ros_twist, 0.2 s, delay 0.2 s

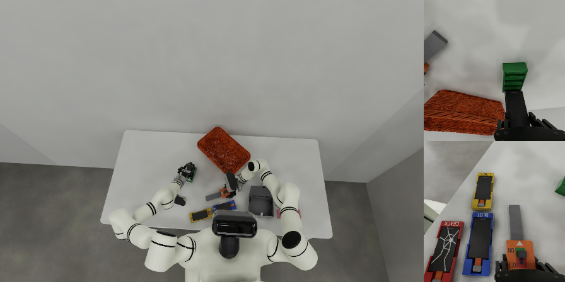R 345 -20 17, -12 41 -91, 96 29 0, 48. L 450 197 110, 73 -21 -65, 29 96 1, 39. Camera -90 48 1405, 48 1 -87, 0 -100 -1

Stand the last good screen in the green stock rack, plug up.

right_twist: {linear: {x: 0.000, y: 0.000, z: 0.000}, angular: {x: 0.00, y: 0.00, z: 0.00}}
right_gripper: {position: 0.036}
left_twist: {linear: {x: 0.000, y: 0.000, z: -0.002}, angular: {x: 0.00, y: 0.00, z: 0.00}}
left_gripper: {position: 0.028}
